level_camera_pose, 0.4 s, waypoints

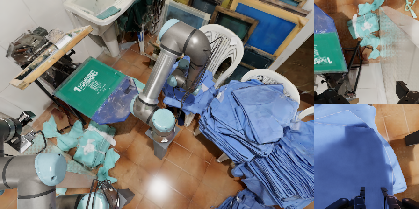R 180 1257 742, 0 100 0, -72 0 -69, 30. L -523 650 205, -39 87 31, -62 1 -78, 88. Camera 1081, 0 91 42, 100 0 0
R545814436500600500428500431030 L369663301461587531438501422088

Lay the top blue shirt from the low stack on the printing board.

R548830436500600500428500431030
